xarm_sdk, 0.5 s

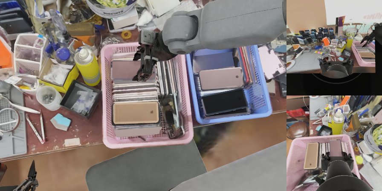R 470 -76 112, 15 38 -91, 93 -37 -1, 67. L 293 322 231, 78 -24 -57, -29 -96 0, 89. Camera 126 25 1090, 25 -10 -96, -36 -93 0
right.set_servo_cartesian([469.8, -75.6, 112.1, -179.7, -24.2, 68.0])
right.set_gripper_position(640)
left.set_servo_cartesian([292.8, 322.0, 231.1, 179.5, -55.0, -16.5])
left.set_gripper_position(850)

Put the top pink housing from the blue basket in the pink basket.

right.set_servo_cartesian([470.3, -77.3, 95.5, -179.7, -23.9, 68.0])
right.set_gripper_position(526)
